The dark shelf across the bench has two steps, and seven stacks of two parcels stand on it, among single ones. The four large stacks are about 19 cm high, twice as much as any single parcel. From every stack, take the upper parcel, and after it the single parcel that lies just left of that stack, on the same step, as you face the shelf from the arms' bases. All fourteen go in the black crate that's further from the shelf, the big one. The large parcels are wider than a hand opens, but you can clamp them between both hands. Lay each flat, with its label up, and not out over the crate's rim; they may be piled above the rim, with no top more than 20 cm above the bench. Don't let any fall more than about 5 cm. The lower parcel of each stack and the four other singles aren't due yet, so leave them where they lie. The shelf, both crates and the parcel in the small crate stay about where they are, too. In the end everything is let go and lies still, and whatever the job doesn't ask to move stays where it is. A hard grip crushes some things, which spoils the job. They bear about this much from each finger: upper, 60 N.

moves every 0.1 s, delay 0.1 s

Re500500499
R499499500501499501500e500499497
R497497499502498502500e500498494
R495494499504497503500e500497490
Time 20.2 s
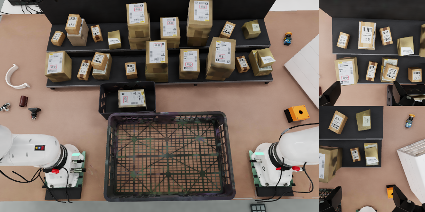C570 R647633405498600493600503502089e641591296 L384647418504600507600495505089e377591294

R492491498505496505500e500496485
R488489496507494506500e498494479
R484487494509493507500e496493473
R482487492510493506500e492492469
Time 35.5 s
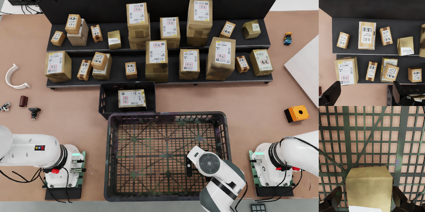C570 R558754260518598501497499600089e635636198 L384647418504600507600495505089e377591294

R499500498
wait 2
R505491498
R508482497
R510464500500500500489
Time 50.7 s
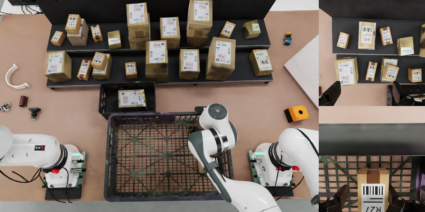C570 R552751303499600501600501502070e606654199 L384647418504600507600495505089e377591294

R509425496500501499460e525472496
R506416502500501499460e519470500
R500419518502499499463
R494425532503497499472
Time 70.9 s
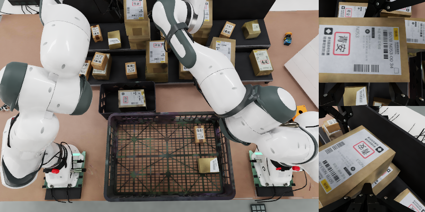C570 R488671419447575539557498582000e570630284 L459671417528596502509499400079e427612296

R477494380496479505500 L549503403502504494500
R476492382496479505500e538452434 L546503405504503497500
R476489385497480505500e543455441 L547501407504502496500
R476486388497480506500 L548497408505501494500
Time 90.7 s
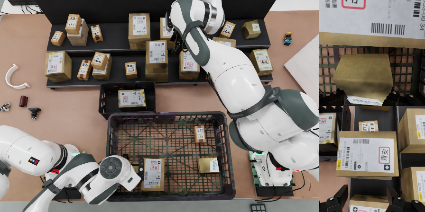C570 R514693396466594498496500600071e573623282 L460747255500600499502499400061e361654193

L499499502
L499499502
L499499502
L499499503
L499499503
L499499503
L500500503
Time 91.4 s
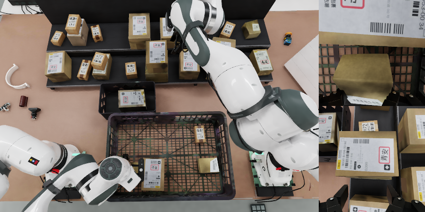C570 R514693396466594498496500600071e573623282 L460747255500600500502500400061e361654193

L500500503
L500500502
L496508500
L492516498500498500490
L490525498
L492532497500497499490
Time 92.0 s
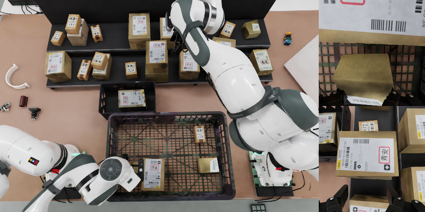C570 R514693396466594498496500600071e573623282 L459750255498600501502501400061e360654193

L497531498499497498490
L495532499
L491530499497498502528
L487527499497499504528
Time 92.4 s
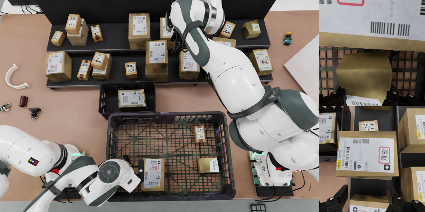C570 R514693396466594498496500600071e573623282 L462752255505600502504502400061e359656193

L485525499497499505528
L488522498497499504522
L496513496496499501509
L500508494496499500500
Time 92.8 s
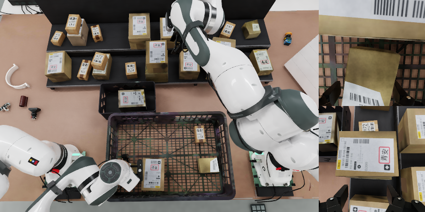C570 R514693396466594498496500600071e573623282 L458757256500600503504503400089e360657192

L501506495496499500500
L501504497
L501502498
L501501498
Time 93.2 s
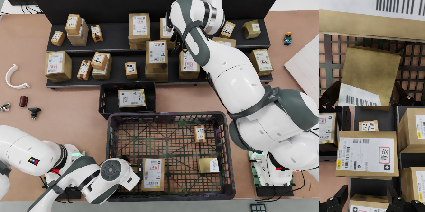C570 R514693396466594498496500600071e573623282 L458758255500600501506500400089e361658192

L501500498
L501500498
L497491497
L493481497
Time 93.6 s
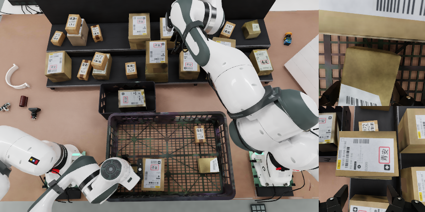C570 R514693396466594498496500600071e573623282 L458758255500600500505500400089e361657192

L494461501
L492443508
L494435530501500500460e498474506
L497437549501499500460e517475502
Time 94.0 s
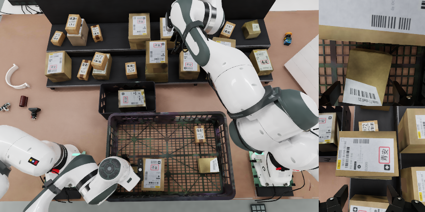C570 R514693396466594498496500600071e573623282 L460746256502600499504499400089e362654192

L500449568501499499460
L503460578500499500460
L506467587500499500460
L508469590500499500460
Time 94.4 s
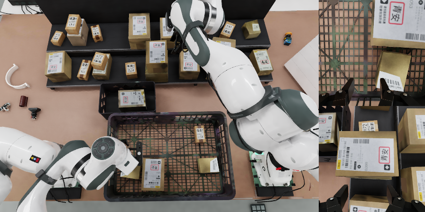C570 R514693396466594498496500600071e573623282 L462731277506600501504501400037e374650193

L510469589499499499463
L512468587499500498479
L512468585499500497491
L511467585499500496500
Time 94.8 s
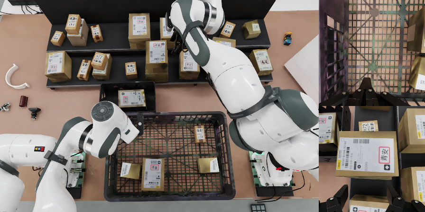C570 R514693396466594498496500600071e573623282 L465723304510599502504501400000e400645198

L511467585499500494500
L511467586499500493500
L511466586499500492500
L511466587498500492500
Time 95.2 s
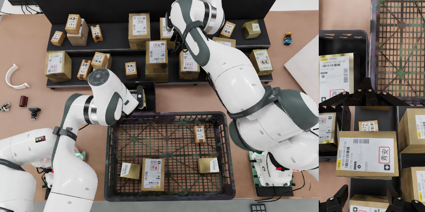C570 R514693396466594498496500600071e573623282 L468714330518598503505502400000e422636213

L512465587498501491500
L513465588498501491500
L513465588499501490500
L514466588499501491500
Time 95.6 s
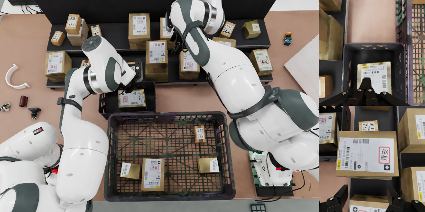C570 R514693396466594498496500600071e573623282 L471705356529596502504501400000e435626235

L515466586499501490500
L515466586499501490500
L512467576500501491500
L510469568500501492500
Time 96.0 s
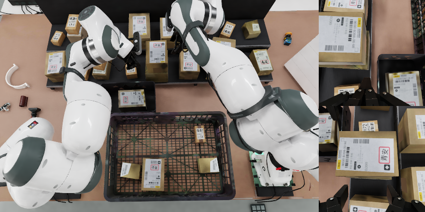C570 R514693396466594498496500600071e573623282 L475698380538592502504500400000e439618258

L507473550500501494500
L505478536500501495500
L503483520
L502488510
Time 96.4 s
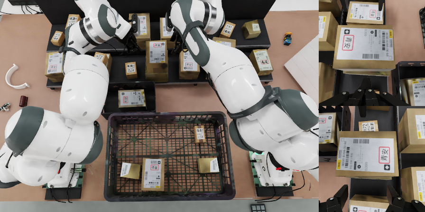C570 R514693396466594498496500600071e573623282 L476693394543590502504500400000e438616272

L501490504
L500491502
L499491503
L499491503
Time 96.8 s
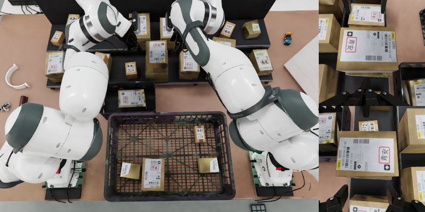C570 R514693396466594498496500600071e573623282 L477693394544590501503500400000e438615274

L498491503
L497493503
L496496502
L497498502
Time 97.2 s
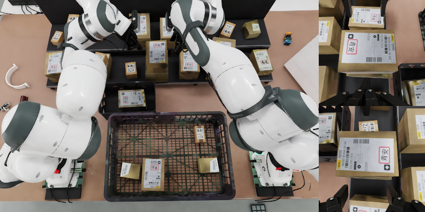C570 R514693396466594498496500600071e573623282 L477691394545589501502500400000e436614274

hold
hold
hold
hold
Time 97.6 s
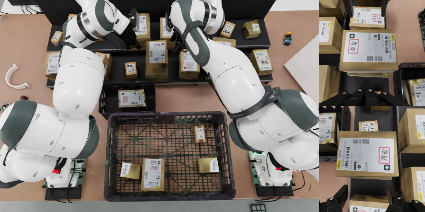C570 R514693396466594498496500600071e573623282 L476690395545589501503500400000e436613275

hold
L501502500
L501502499
hold
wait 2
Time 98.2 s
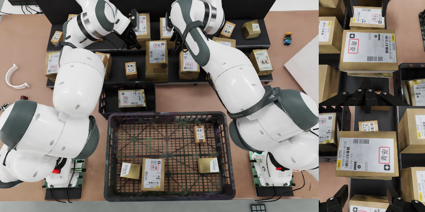C570 R514693396466594498496500600071e573623282 L476691394545589501503500400000e436613274

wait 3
L498501501
R498511501 L500512502501499501500
R495522502501500500500 L501523504502499502500
R495536503 L501538504
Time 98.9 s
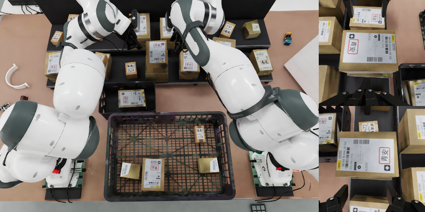C570 R513694396465594498496500600071e573624282 L477692395544590502503501400000e436614274

R498546504 L500549504
R501543504 L499545505
R503535504 L499536506
R499519503 L503520506501501496500
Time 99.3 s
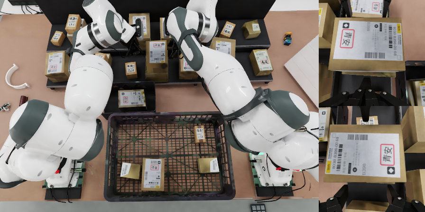C570 R512706396466594499496500600071e571627282 L477705394540592502505500400000e439617275

R494507502 L508508506502501496500
R489499500 L513500505502501495500
R485496499500500502500 L518496504501502494500
R480494497 L523493502501502494500
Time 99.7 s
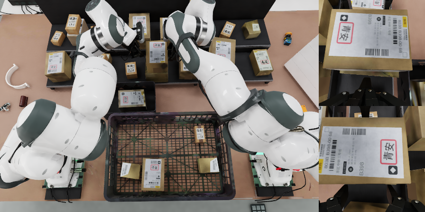C570 R511708396466594499496499600071e570629283 L478707395540592503506500400000e441619276

R477493496500500503500 L527490500501502493500
R473492493499500504500 L530488498500502492500
R467489491499500505500 L536486496500502491500
R469480489498500505500 L535476494499502491500
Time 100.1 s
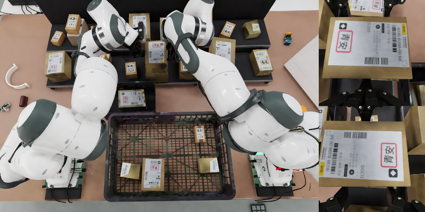C570 R510708396465594500496499600071e570629283 L480707395541591503505501400000e441619275

R470471487498500504500 L535467491498503491500
R471460485497499505500 L536456488497503491500
R472452481496499505500 L537449484496503490500
R473454480496499504500 L538451483496503490500
R473459479496499504500 L538457482497504490500
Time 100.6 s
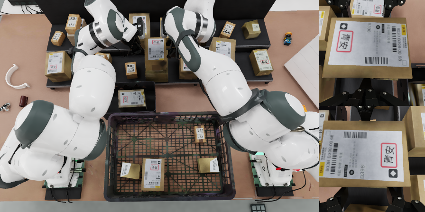C570 R509700397464593500496498600071e570628283 L479699395541591503505501400000e440618275

R473469480496499504500 L537467483497504490500
R472476480496499504500 L537475483496504490500
R472481480496499504500 L537479483496503490500
R472482480496499504500 L537481484496503490500
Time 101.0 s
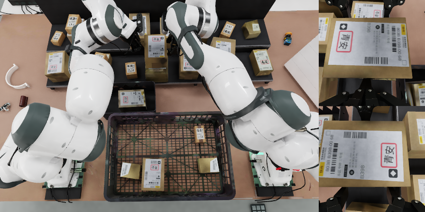C570 R509697397464593500496499600071e571626282 L480696395541591503505501400000e440617273

R472482481496499504500 L537480484496503490500
R472482481496499504500 L537480484496503490500
R472482481496499504500 L537480484496504490500
R472482481496499504500 L537480484496504490500
R474482472496499503500 L540482477496505488500
R475483464496499503500 L543484470495505485500
R480485452497499503500 L547486458496504486500
R484487442497499504500 L551488448496503486500
R490489428497499504500 L554489436498502488500
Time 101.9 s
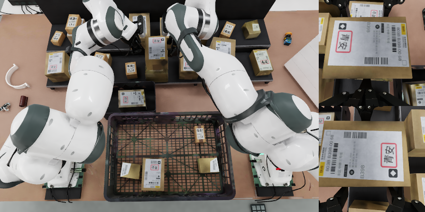C570 R511697392467594500495499600071e572625277 L481697390541591501504500400000e439617269

R494491420497498505500 L556491428499501489500
R496493414497498505500 L557492422499501490500
R497496412497498506500 L556494420499501490500
R499499413498499505500 L555494420498501491500
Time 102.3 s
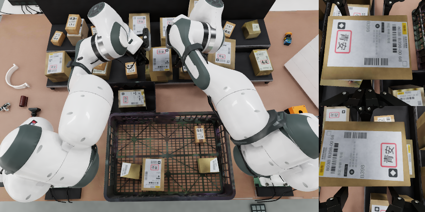C570 R517697374469595500496499600071e576621260 L487698372540592502504500400000e436616255

R502501416499500503500 L554494421498501491500
R503502417 L554493422498501491500
R504503419499501502500e545489438 L553493423499501491500
R504502419 L552492424500501491500
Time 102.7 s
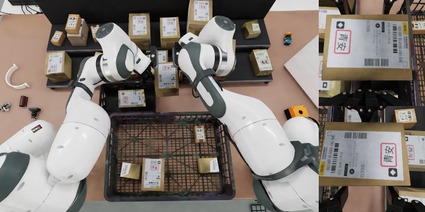C570 R524699353469595500496499600071e585618241 L494700352539592500503499400000e430617239

R504502420 L550492424500501491500
R504502419498501501500 L549492425500500491500
R504501419 L548492426500500491500
R503501420 L546492426499500491500
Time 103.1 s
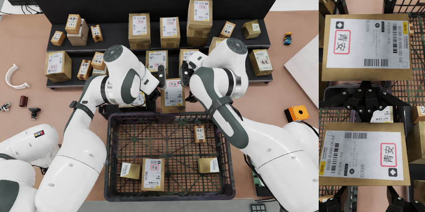C570 R531701333470595499497500600071e599618224 L501702331537593500502500400000e422621225

R503501419 L545492426499500491500
R503501419 L543491426499500490500
R504501419 L542491426499500490500
R503501419499502503500 L540492427500500491500
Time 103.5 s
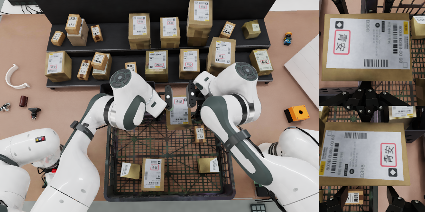C570 R537702312471596499497500600071e616624209 L506704311537593500502499400000e413626213

R503501420499502503500 L539493428500500491500
R503501421500502503500 L538494429500500491500
R503500423500501503500 L537494430500500491500
R503500426501501503500 L535494430500499491500
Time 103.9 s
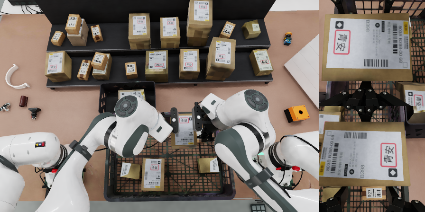C570 R541704291472596500498500600071e636634199 L511706290536593500501500400000e402630205

R504499430502502502500 L534493431500499491500
R502504431502502503500 L533496431500499491500e472520483
R500510432503502503500 L532500432500499491500e476520485
R497521437502502504500e560530507 L532511437499499492500
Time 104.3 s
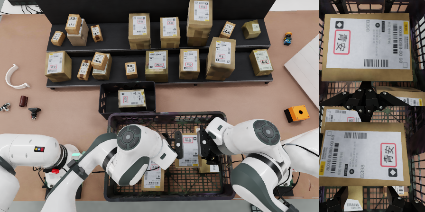C570 R544706270472596500498499600071e657645197 L514708269537593501501500400000e392635199

R496529441501502505500e553521511 L532518442499499492500
R495543452499502504500 L531530456500499492500
R494552461498502503500 L531539467500499492500
R492555478499501502500 L531543485501499492500
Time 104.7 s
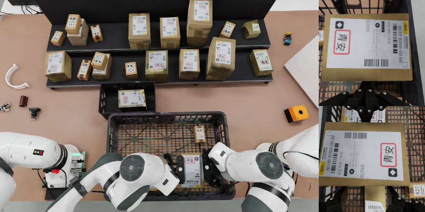C570 R546717252471596499498500600071e672651199 L515719251538593499500499400000e386639196

R490555491500500502500e488494496 L530544498501500492500
R489547498e482490495 L530537505501500493500
R489539500 L530530508501501493500
R488529499 L530520507501501493500
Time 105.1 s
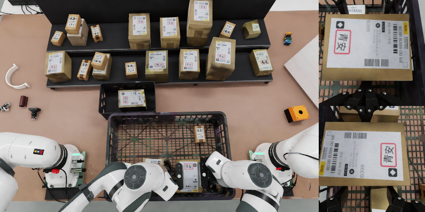C570 R546733250471596501498499600071e673654199 L515735249538593500501499400000e388645194

R487522497 L529513505500501492500
R486517495498499502500 L528508504500501492500
R485515494 L528506503500501492500
R485515493 L527506502500502493500
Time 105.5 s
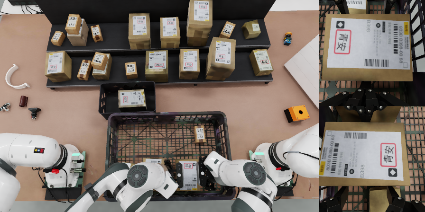C570 R547739251471596500498500600071e671654198 L516741250538593500502499400000e391649194

R484515493 L526506502500502493500
R485511493 L527502503500502493500
R485506493e483489496 L527498503500501493500
R483502493e484488497 L526497502500501493500
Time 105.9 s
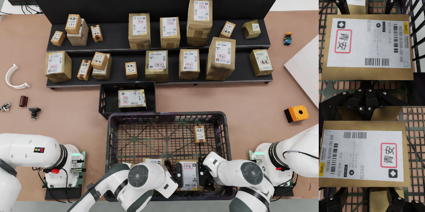C570 R547743251472596500498500600071e670654198 L516744250538592500501500400000e392650193

R483500493499499503500 L525496502500501493500
R482500493499499503500 L525496502500501493500
R482499493 L525496502500501493500
R482499493 L525496502500501493500
